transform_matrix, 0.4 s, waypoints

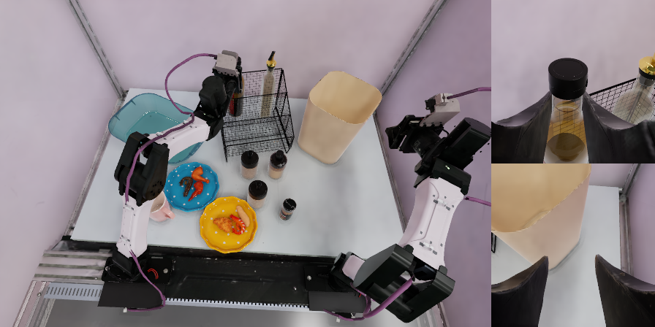R 356 -427 306, 96 10 -27, 10 -100 -1, 45. L 592 40 294, 96 -23 19, -23 -97 -1, 28. Camera -114 -8 864, 51 0 -86, 4 -100 2
right matrix: 0.273 0.098 0.957 0.356 0.014 -0.995 0.098 -0.427 0.962 -0.013 -0.273 0.306; gripper: 0.045
left matrix: -0.182 -0.232 0.956 0.592 0.038 -0.973 -0.229 0.040 0.983 -0.005 0.186 0.294; gripper: 0.028

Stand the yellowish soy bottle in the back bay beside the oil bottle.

right matrix: 0.273 0.098 0.957 0.356 0.014 -0.995 0.098 -0.427 0.962 -0.014 -0.273 0.306; gripper: 0.046
left matrix: -0.184 -0.232 0.955 0.598 0.047 -0.973 -0.227 0.043 0.982 0.003 0.190 0.262; gripper: 0.017
